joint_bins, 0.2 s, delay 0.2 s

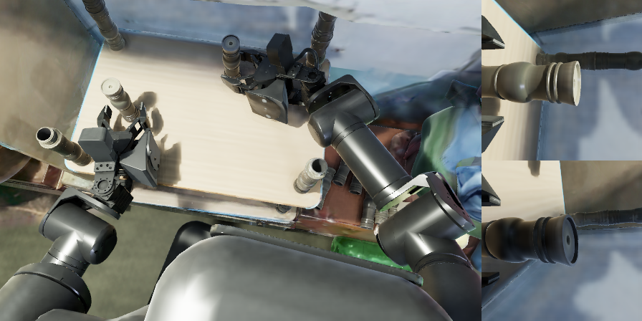R joints -45 -8 61 -53 -35 1 34, 564 144 359, 28 92 -28, 96 -30 0, 68. L joints 40 30 3 -126 30 4 29, 405 359 363, 95 25 -17, 26 -97 0, 72. Camera 129 30 1038, 29 6 -95, 20 -98 0

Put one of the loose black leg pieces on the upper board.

137 94 125 82 120 143 123 165 158 124 130 111 118 115 131 175
